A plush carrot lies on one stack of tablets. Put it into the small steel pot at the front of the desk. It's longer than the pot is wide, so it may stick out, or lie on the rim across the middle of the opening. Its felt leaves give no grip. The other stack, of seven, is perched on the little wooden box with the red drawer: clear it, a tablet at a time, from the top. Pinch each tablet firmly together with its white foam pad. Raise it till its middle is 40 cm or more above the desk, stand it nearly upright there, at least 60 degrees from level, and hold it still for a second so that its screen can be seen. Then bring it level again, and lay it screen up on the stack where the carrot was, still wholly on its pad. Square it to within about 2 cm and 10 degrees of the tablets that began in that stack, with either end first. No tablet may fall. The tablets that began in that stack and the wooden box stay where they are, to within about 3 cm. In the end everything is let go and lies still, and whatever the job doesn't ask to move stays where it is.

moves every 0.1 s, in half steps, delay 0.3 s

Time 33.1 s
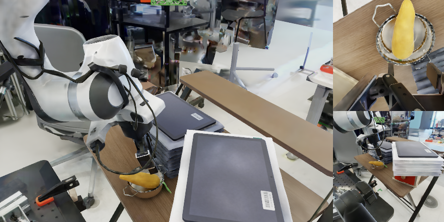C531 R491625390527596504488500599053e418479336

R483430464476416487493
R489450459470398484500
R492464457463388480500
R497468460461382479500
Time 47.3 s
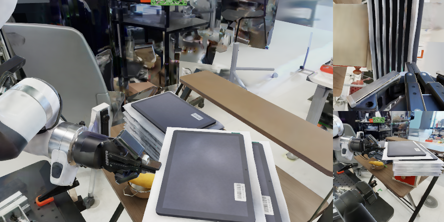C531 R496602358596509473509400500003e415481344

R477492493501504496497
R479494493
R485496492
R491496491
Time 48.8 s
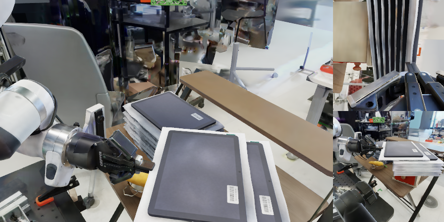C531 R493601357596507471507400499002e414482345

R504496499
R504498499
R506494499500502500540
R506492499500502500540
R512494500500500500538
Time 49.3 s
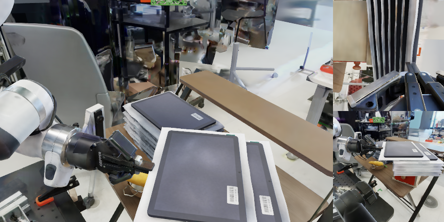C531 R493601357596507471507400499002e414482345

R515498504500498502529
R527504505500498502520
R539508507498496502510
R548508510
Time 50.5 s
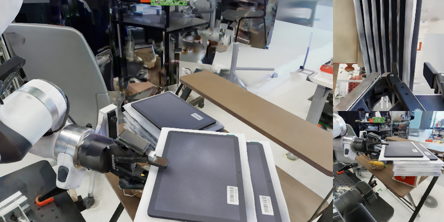C531 R500599352594506467506400497044e416481342

R514504529496492502493
R513504523498492502485
R510504515498496502489
R507504505500498502482
R502504502500500500490
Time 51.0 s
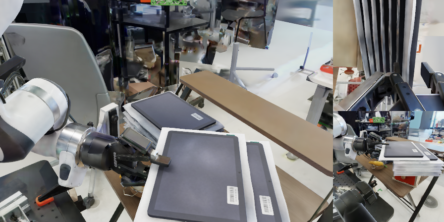C531 R501599355595507470506400499034e416481342

R500502500500500500476
R500498500500500498484
R500494500499500496485
R498496500499500496486
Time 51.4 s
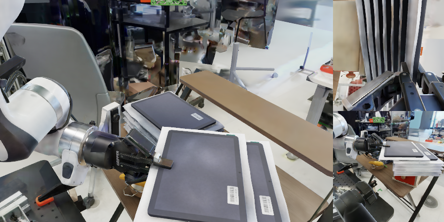C531 R502600355595508471508400499015e416481342

R498488500499500492490
R498480500498500486490
R499454510497496474490
R503432520495494464490
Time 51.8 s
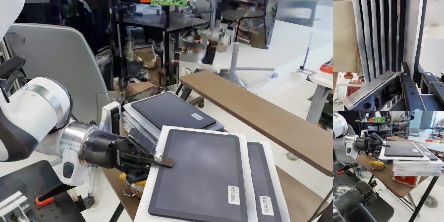C531 R502599356595507470507400499013e416481343

R501394538494488450490
R499362557494484440490
R489338570497480432490
R479326575499478428490
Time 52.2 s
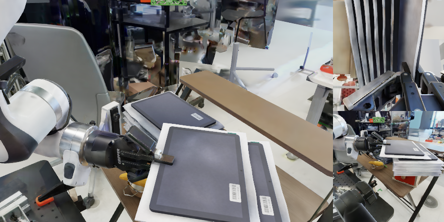C531 R503594357596497472498400502013e416482344

R465326575501478425490
R453330573501478425490
R438338568503478425490
R426344566505476425490
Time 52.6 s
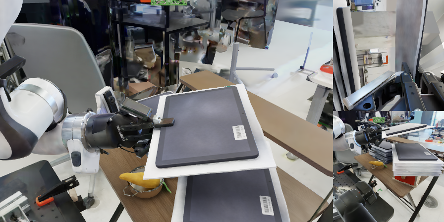C531 R503573367593468482468405503013e414483347

R413352559507476425490
R402360557509476424490
R391370548509476424490
R382380543511476426490
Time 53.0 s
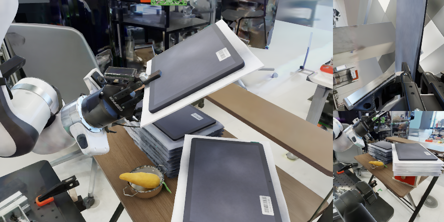C531 R495553376580440490440420498013e411485351

R383396535511476430490
R386412526512478434490
R406432518511482446490
R423450512509486459490
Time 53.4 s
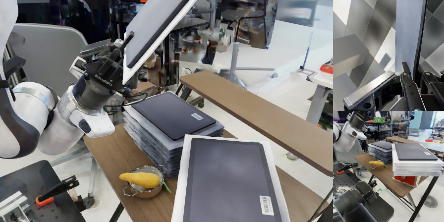C531 R482537382558419495419443488013e409488356

R446464507506490471490
R460472501505494479490
R468476498506496483490
R469476498506496485490
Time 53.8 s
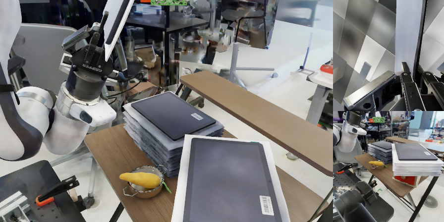C531 R473531385543410496411458481013e409491359

R469476498506496485490
R469476498504496485490
R473482497505498489490
R481490496503500494490
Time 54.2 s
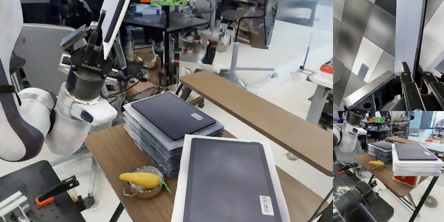C531 R472530385541409496410461480013e409492360

R490496497
hold
hold
R504500498
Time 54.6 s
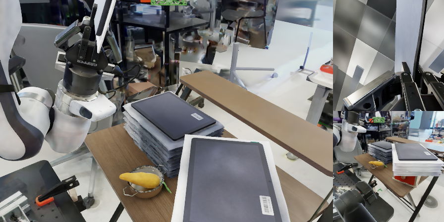C531 R468528385536407495409466478013e408492360

hold
hold
hold
hold
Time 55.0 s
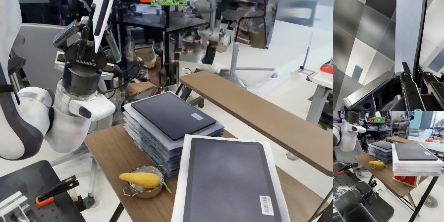C531 R468528384536407494409466478013e408492361

hold
hold
hold
hold
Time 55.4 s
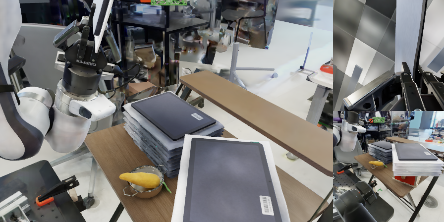C531 R468528384536407494409466478013e408492360

hold
hold
hold
hold
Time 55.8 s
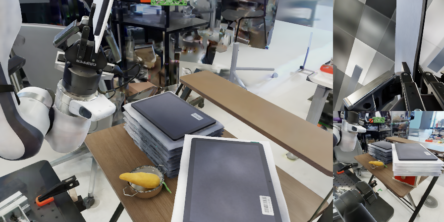C531 R468528384536407494409466478013e408492360

hold
hold
R511506505499498506490
R520512512497496510490
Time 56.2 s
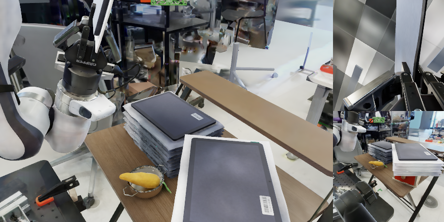C531 R468528384536407494409466478013e408492360

R540528529493492523490
R556542545490486534490
R569562570485482544490
R575574583480480553490
R568586594477478555490
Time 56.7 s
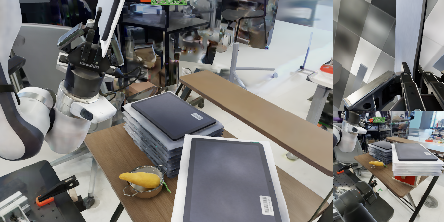C531 R473532386544410496412458476013e408492360

R561594601473476558490
R547602603471476556490
R535610604469476554490
R521618604466476553490
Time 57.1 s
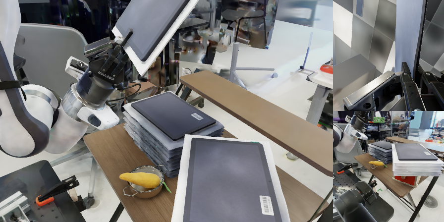C531 R486546399567426509431434472013e407491359

R511624603464474553490
R499630603462474551490
R490634600462476549490
R487630586463478545490
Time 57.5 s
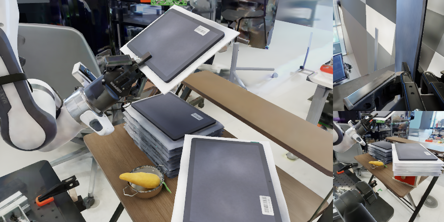C531 R492566413584452526458413475013e407489358

R483624575465480541490
R489614556468484534490
R495606543470488530490
R500598530471492524490
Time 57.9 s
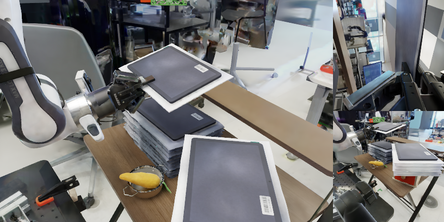C531 R491587426589481541485402486013e408489358

R501594524472492522490
R501580520476492517490
R498570518480492515490
R496552517483492510490
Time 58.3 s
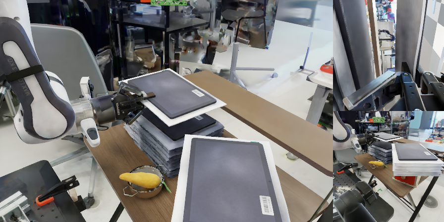C531 R491601429590501544502400497013e410490358

R494538515487492506490
R494526513488492503490
R492520513488492502490
R491520511490492501490
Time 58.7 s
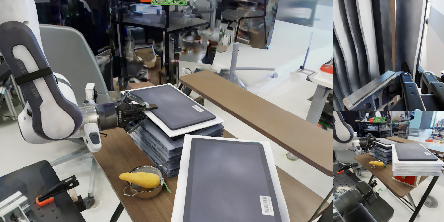C531 R491609430589510544510400502013e412492359

R489520511490492501490
R489516509488492503514
R491512511487492508514
R491508511478492519519
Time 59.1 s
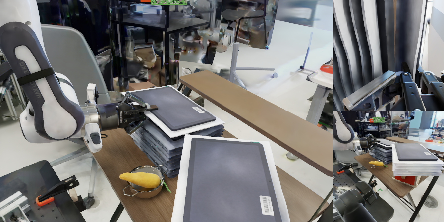C531 R492609430589510544510401503013e412492359

R491504509472492530510
R486502502468492534500
R479504493466492537500
R465510478470494530500
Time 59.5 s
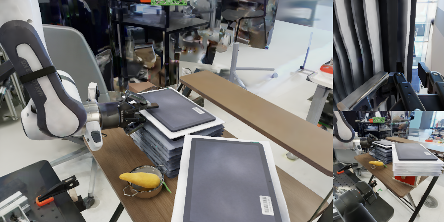C531 R492610432588517544516402508032e412491357

R454518470473494526500
R443526463477494523500
R436530458476494521500
R431528450478496517500
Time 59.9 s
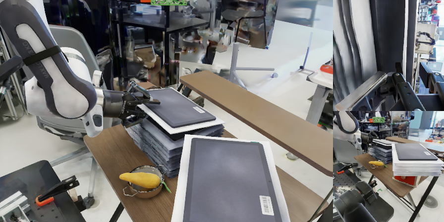C531 R492609432584535542530406518032e413485351

R428522445482496514500
R438516453485496510500
R449512464487494508500
R462510473489494505500
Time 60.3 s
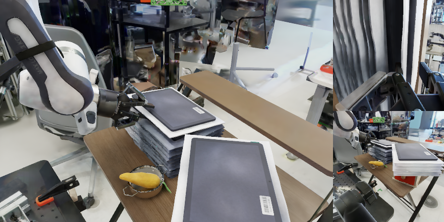C531 R486611428581544540537410523032e412483348

R469510480488494503500
R469514480488494503500
R469520480488494503500
R474518483490496503500
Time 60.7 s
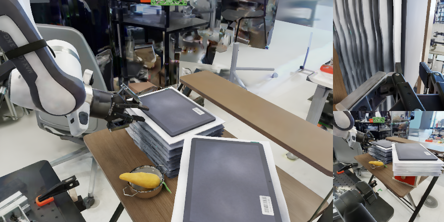C531 R484610426580545540538411523032e410481346

R482512488492498503500
R491504495
hold
hold
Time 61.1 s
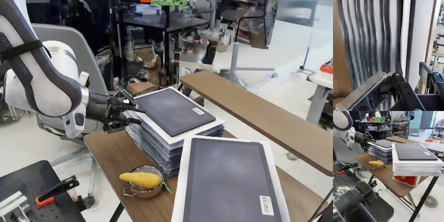C531 R480613424579548539539412528032e410480345

hold
hold
hold
hold
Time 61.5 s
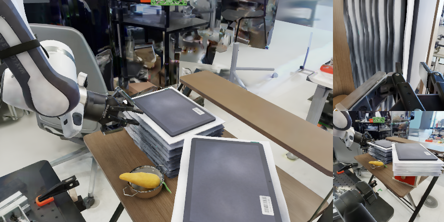C531 R480613424578548539539413529032e409480345

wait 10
R496500497
R489496493
R492488469500506502494
R493478444499512504494
R510462404497524504491
R530446371497534504495
R549438343497546506491
R558436323499552506495
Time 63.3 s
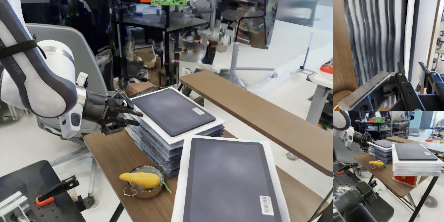C531 R480612418580550534542414527024e409478342

R555446312499556506494
R550458306499560506500
R540478305499560506500
R532490306499562506500
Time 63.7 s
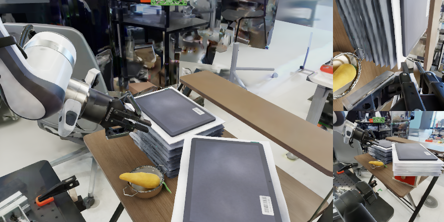C531 R490605396584553511551415515015e407473332

R529496331496554502500
R528498357496546502500
R528498404496530499500
R530496436496518499500
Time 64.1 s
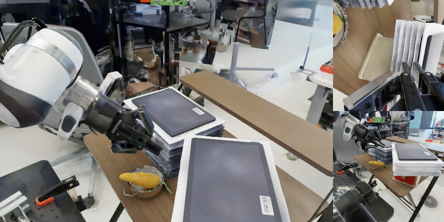C531 R497603368581557485558418498013e407471324

R525494463496508497500
R521494477496504497500
R517494490
R513496494
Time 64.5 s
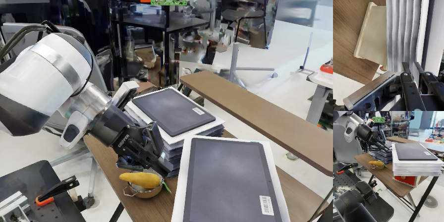C531 R501604357577558475558419490013e408470321

R510496497
R509498495
R509498495
R509498495
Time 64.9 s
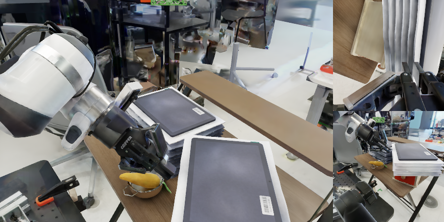C531 R502604356577558474558419490013e408470321

R509498495
R508498497
R506500499
hold
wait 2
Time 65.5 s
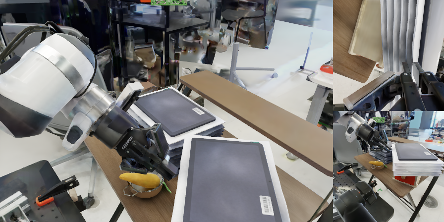C531 R503603355577557473557418491013e408470321

hold
R501498504
R498498502
hold
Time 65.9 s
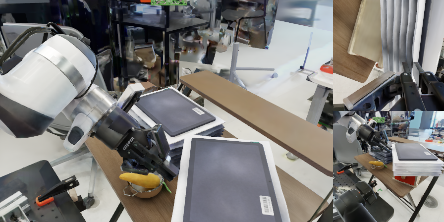C531 R503604355578557473557418492013e409471322

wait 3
R504500498
R508502497
R512502497
R516502496
R516502498
